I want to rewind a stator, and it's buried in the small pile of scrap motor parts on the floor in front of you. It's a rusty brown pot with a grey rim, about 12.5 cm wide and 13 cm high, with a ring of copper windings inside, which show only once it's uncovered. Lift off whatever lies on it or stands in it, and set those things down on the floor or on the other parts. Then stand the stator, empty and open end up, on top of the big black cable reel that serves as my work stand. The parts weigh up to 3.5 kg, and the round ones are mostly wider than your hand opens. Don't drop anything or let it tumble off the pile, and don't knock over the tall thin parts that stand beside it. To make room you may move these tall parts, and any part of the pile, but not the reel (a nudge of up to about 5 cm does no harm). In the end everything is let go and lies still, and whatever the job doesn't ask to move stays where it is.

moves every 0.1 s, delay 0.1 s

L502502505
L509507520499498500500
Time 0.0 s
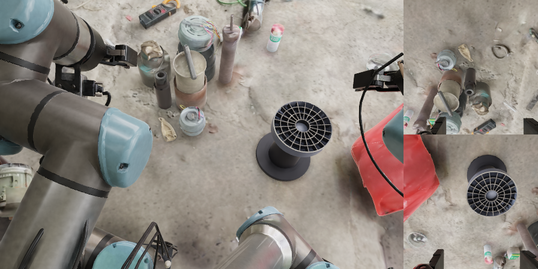C563 R592624337507588548401502510088 L454623351503587550400499506088

L520516542498495499500
L533529568497492499500
L547544591496489499500
L558562608495487499500
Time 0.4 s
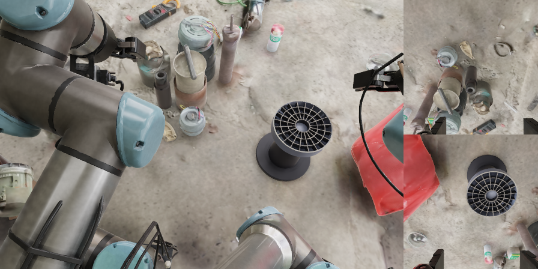C563 R592624337507588548401502510088 L458627359502587549400500503088

L548554587496490499500
L555568591496489499500
L559582591497488500500
L548568572498490500500
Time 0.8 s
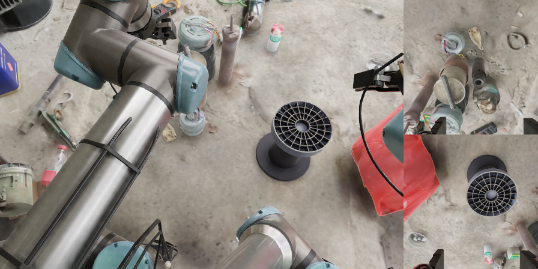C563 R592624337507588548401502510088 L471641382498589545400501493088

L552582574498489500500
L552590569498489500500
L552597565498489500500
L541577549498491500500
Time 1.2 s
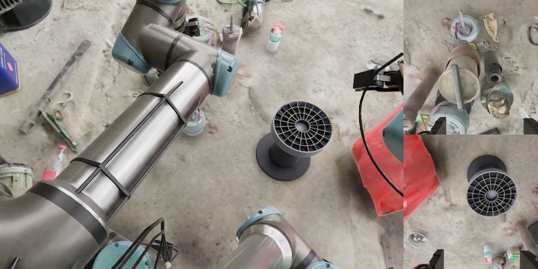C563 R592624337507588548401502510088 L484660400494590543401501484088

L535570540499492500500
L525553528499494500500
L517536518499496500500
L510523511
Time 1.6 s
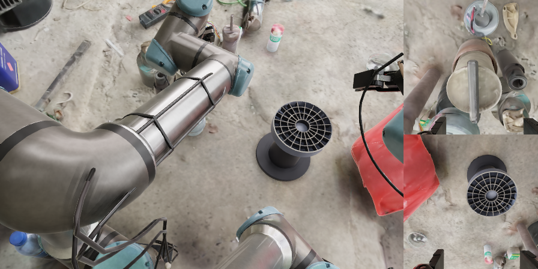C563 R592624337507588548401502510088 L493677411491591541403500477088

L506512506
L503506503
L502502502
L501501501
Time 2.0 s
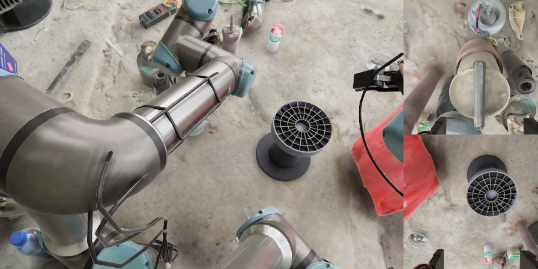C563 R592624337507588548401502510088 L495682413490591540403500476088

hold
hold
hold
L500504502498500500460
L500508503495500499460
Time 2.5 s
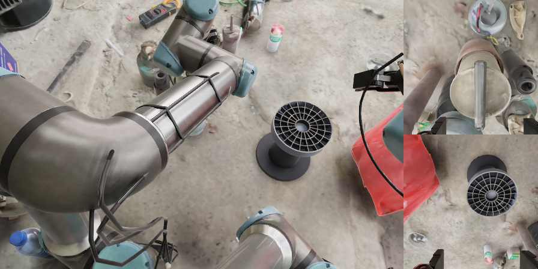C563 R592624337507588548401502510088 L495682413490591541403500476088

L500514505491500498460
L499518506488500497490
L499521507486500497468
L499522507485500496483
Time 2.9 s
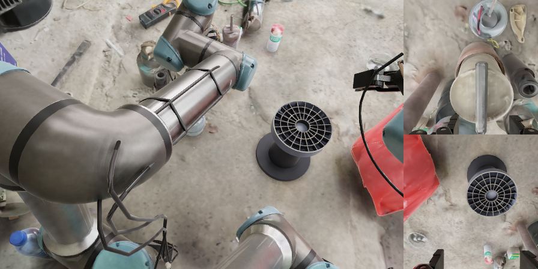C563 R592624337507588548401502510088 L495685414491593535403500476054

L499523506485500496500
L499523506485500496500
L499524505485500496500
L499524504485500496500
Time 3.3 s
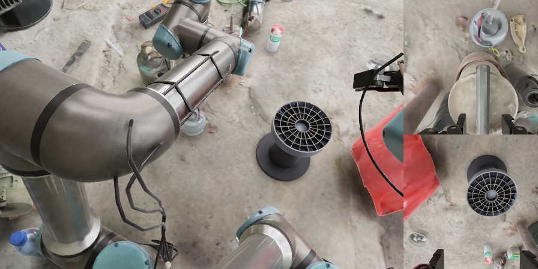C563 R592624337507588548401502510088 L495690416494597523403500476044

L499525503485500496500
L499525502486500496500
L499519501489500497500
L499518500493500498500
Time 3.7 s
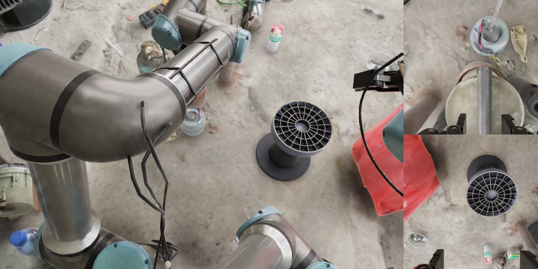C563 R592624337507588548401502510088 L495696417497599512403500476044

L499516500496500499500
L499515500
L499514500
L500511500499500500460
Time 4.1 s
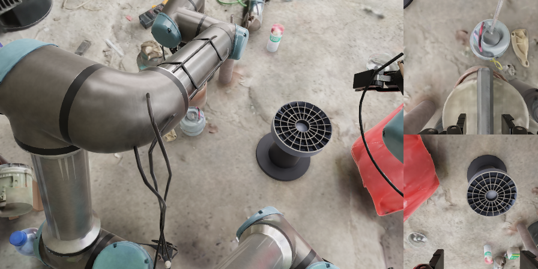C563 R592624337507588548401502510088 L495700417498600507403500476044

L499508499499500500460
L499505499499500500460
L499503498
L499502499500500500468
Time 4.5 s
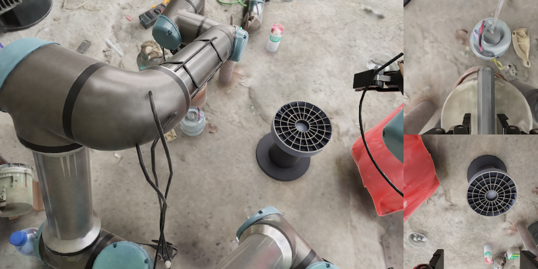C563 R592624337507588548401502510088 L495701417498600507403500476027

L499502499500500500480
L499500499500500500480
L499498498500500500480
L499493498
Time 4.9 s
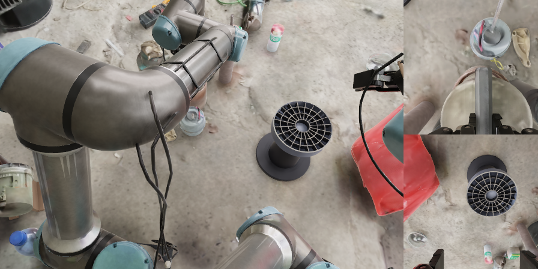C563 R592624337507588548401502510088 L495702417498600507403500476021

L499489498
L499483499
L500478500
L501474501
L500473501
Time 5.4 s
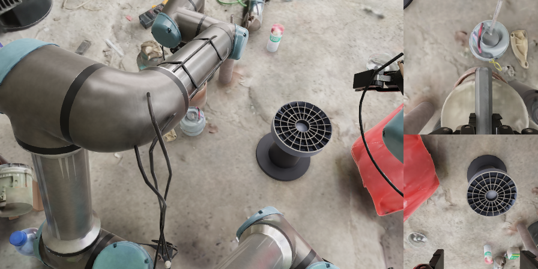C563 R592624337507588548401502510088 L495699417498600506403499476021

L500478501
L500484501
L500489500
L500493500
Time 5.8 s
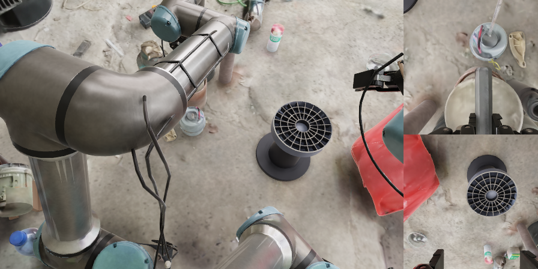C563 R592624337507588548401502510088 L495695417498600506403499476021

L500495500
L500497500
hold
hold
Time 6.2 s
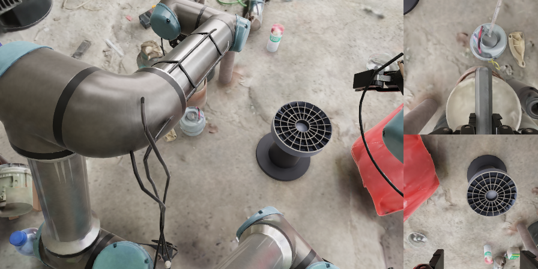C563 R592624337507588548401502510088 L495693417498600507403500476021

hold
L500502500
L500502500
L500502500
L500502500
L500502500
hold
L493503500499501500490
L476504500499505500490
L451507500499509500490
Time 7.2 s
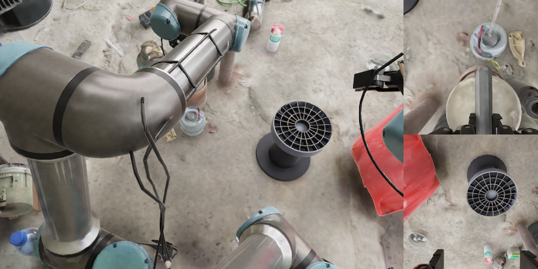C563 R592624337507588548401502510088 L494693417498600507403500476021

L424510498500514500490
L402512494500518500490
L389512490500521500490
L387511485501521500490
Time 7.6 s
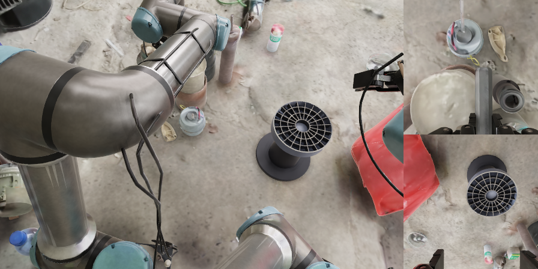C563 R592624337507588548401502510088 L479696417499600506401499486021

L397510483501520500490
L419507484501515499490
L446504488501510499490
L469501492500506499490
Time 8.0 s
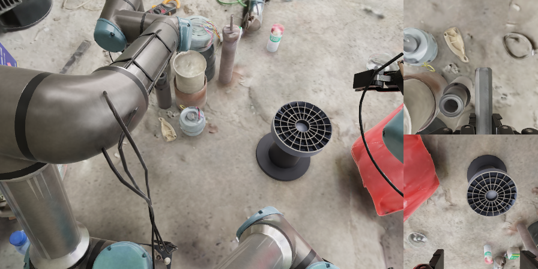C563 R592624337507588548401502510088 L454699414500600506400500502021

L484499496500503500490
L493498498
L497498499
L499498500
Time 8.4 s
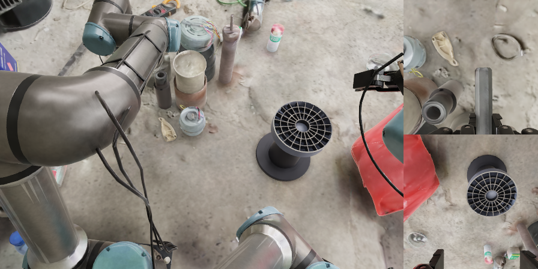C563 R592624337507588548401502510088 L448700412500600506400500506021

L499498500
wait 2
L495510504501502500490
L483540513500506500490
L465582521500511500490
L446626522500516500490
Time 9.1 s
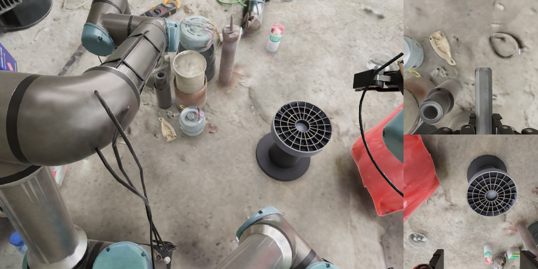C563 R592624337507588548401502510088 L446702413500600507400500508021

L453611518500514500490
L445627510500516499490
L459594504500512499490
L457599498500512499490
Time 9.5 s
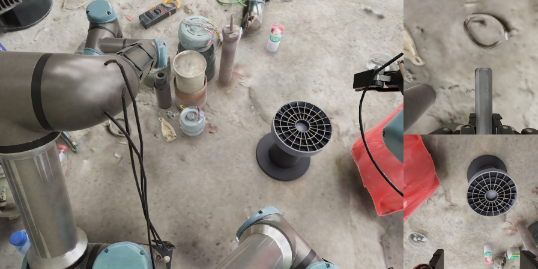C563 R592624337507588548401502510088 L435728418501600507402499520021

L464585495499510500490
L473564495499508500490
L483543495499505500490
L491525497
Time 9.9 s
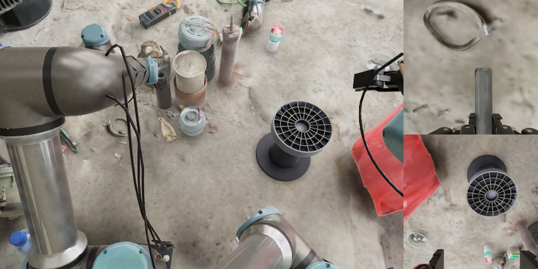C563 R592624337507588548401502510088 L426748418502600507404500528021

L496513498
L499508499
L500505499
L500504500
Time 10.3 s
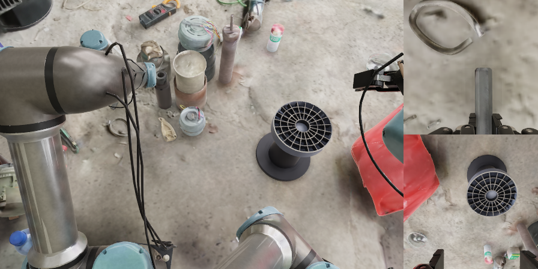C563 R592624337507588548401502510088 L424752418502600506405500530021

L500502500
hold
hold
L500503500
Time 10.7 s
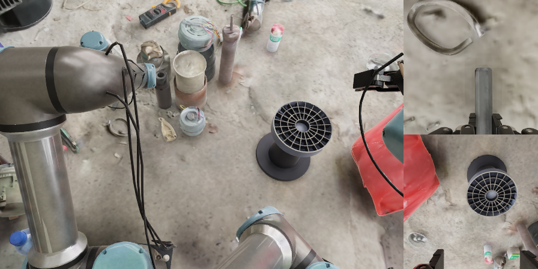C563 R592624337507588548401502510088 L424753417502600506405500530021

L500507500
L500510500
L500512500
L500511500
L500510500
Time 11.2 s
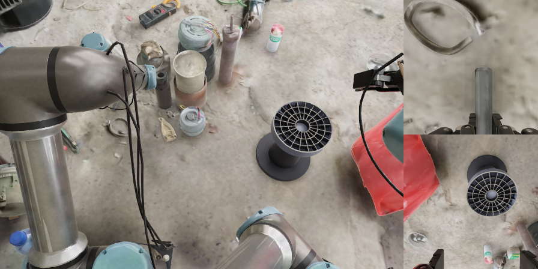C563 R592624337507588548401502510088 L424755417502600506405500530021

L500507500500500500524
L500504500500500500524
L500501500500500500524
L500500500500500500524
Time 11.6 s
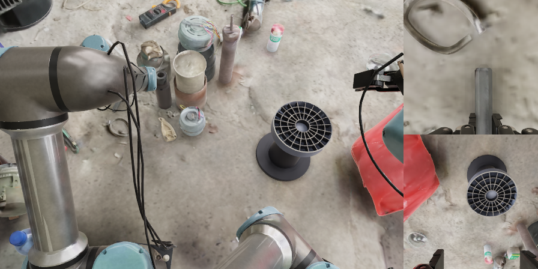C563 R592624337507588548401502510088 L424757418502600506405500530023

L500496500500500500520
L500493500
L500488500
L500483500
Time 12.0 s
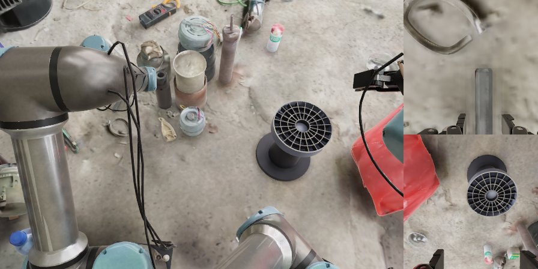C563 R592624337507588548401502510088 L424757417502600506405500530045

L500480500
L500478500
L500478500501500500540
L500478500500500500540
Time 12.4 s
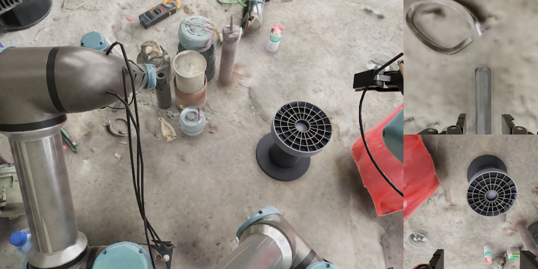C563 R592624337507588548401502510088 L424753418502600506405500530045

L500483500500500500540
L500487500500500500540
L500491500500500500532
L500494501501500500517
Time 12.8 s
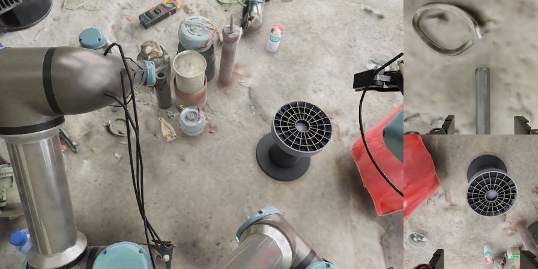C563 R592624337507588548401502510088 L424750417502600506405500530078

L500495501
L500496500
L500497500
hold
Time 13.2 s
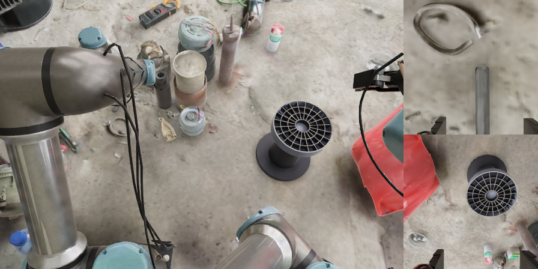C563 R592624337507588548401502510088 L424749418502600507405500530088

hold
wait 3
L502499500500502500500
L507493501500506498500
L515485501500513496500
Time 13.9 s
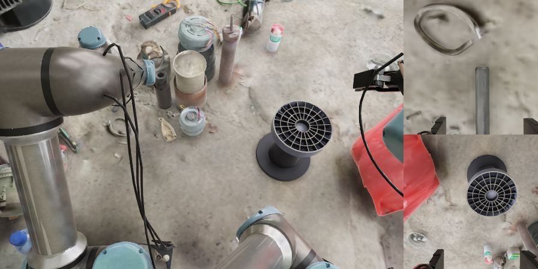C563 R592624337507588548401502510088 L424748417502600507405500531088

L524474501501521493500
L533463502503529490500
L540453501505536488500
L545446500506540487500
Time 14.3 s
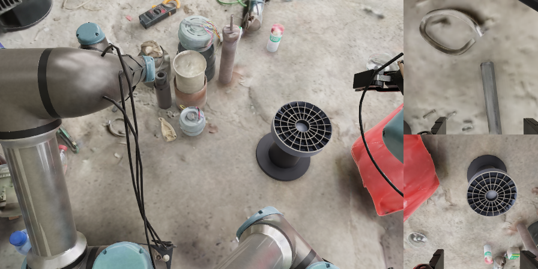C563 R592624337507588548401502510088 L429743417508599507411505545088

L548441499508543486500
L549439498510543486500
L547440496511542486500
L542444496511538488500
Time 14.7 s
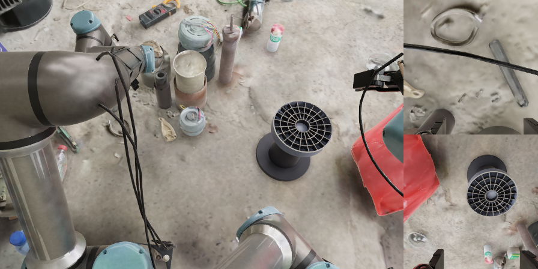C563 R592624337507588548401502510088 L440730417522597507432510573088

L536452496510532489500
L527463496508524492500
L518476498505515495500
L511485499503509497500
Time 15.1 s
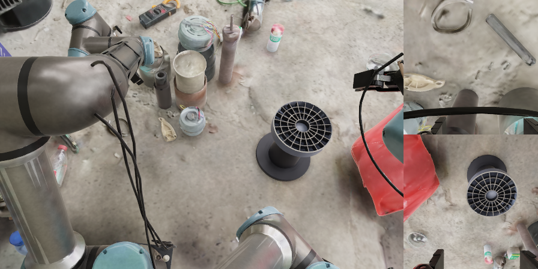C563 R592624337507588548401502510088 L448718416533594507456509589088

L506492500502504499500
L503496500
L502498500
hold
